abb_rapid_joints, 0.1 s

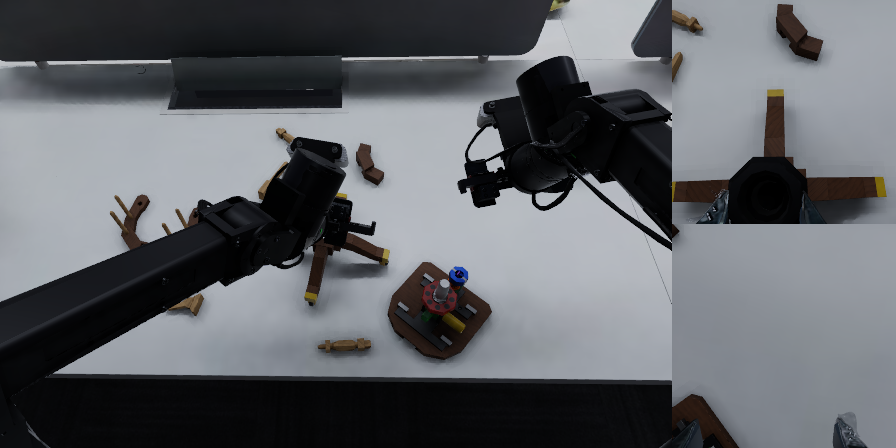R joints 13 97 88 -53 0 0, 411 -219 160, 40 8 -91, 20 -98 0, 64. L joints -42 99 76 -24 -19 -18, 392 37 144, 67 -18 -72, -26 -97 -1, 32. Camera 4 4 707, 54 2 -84, -1 -100 -3
T_ROB_R: MoveAbsJ [13.0,97.4,87.6,-53.4,0.1,-0.1], vmax, fine, tool0;
T_ROB_R: g_MoveTo 64.1;
T_ROB_L: MoveAbsJ [-42.0,99.0,75.6,-23.8,-18.9,-17.6], vmax, fine, tool0;
T_ROB_L: g_MoveTo 32.1;

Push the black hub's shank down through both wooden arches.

T_ROB_R: MoveAbsJ [13.1,97.0,87.9,-53.0,0.3,-0.1], vmax, fine, tool0;
T_ROB_R: g_MoveTo 64.6;
T_ROB_L: MoveAbsJ [-42.0,98.9,75.6,-23.6,-19.0,-17.6], vmax, fine, tool0;
T_ROB_L: g_MoveTo 0.0;
